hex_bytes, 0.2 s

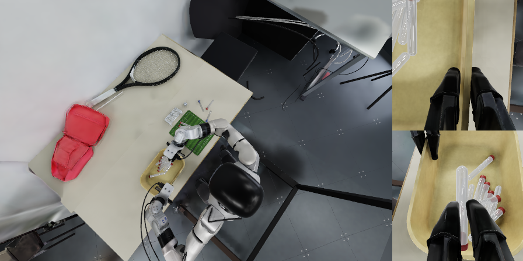R -125 765 33, -38 61 -69, -87 2 50, 10. L -140 830 -103, 24 83 50, 83 9 -54, 5. Camera 880, 0 97 24, 100 0 0

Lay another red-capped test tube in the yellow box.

7767E99E58F662171EFFF800800800800800800FFF
